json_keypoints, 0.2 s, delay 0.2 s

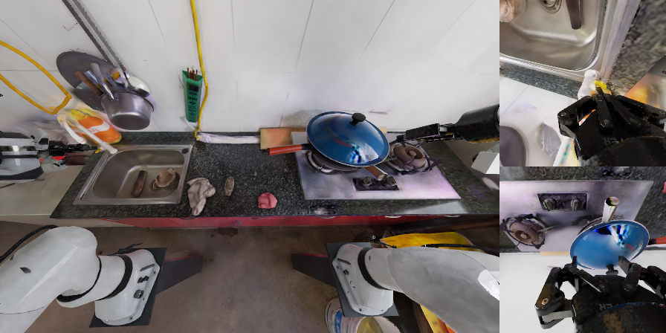R 345 -513 389, 46 0 -89, 0 100 1, 88. L 567 850 76, 59 -27 -76, 2 95 -32, 0. Camera 68 -1 714, 50 -2 -87, -2 -100 1
{"right": {"points": [289.3, -513.2, 495.5, 344.7, -566.7, 388.8, 345.0, -458.9, 389.4]}, "left": {"points": [496.2, 883.0, 167.5, 567.4, 859.7, 73.2, 566.9, 840.8, 79.7]}}

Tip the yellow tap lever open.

{"left": {"points": [493.1, 881.3, 165.8, 564.8, 858.3, 71.8, 564.4, 839.4, 78.3]}}
